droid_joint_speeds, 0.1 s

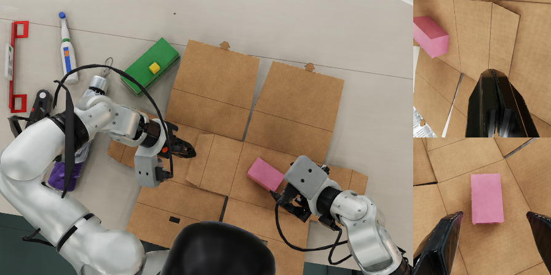R joints -33 -57 15 -42 40 66 39, 228 -72 72, 22 63 -75, 94 -34 0, 61. L joints -73 84 -82 -5 36 -50 -3, 223 107 42, 4 -67 -74, -5 74 -67, 0. Camera 77 26 922, 21 7 -98, 33 -95 0

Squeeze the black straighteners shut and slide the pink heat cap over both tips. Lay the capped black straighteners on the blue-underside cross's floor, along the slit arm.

[-0.11, 0.09, 0.17, 0.05, -0.07, -0.03, 0.00, 0.26, 0.00, 0.00, 0.00, 0.00, 0.00, 0.00, 0.00, 1.00]
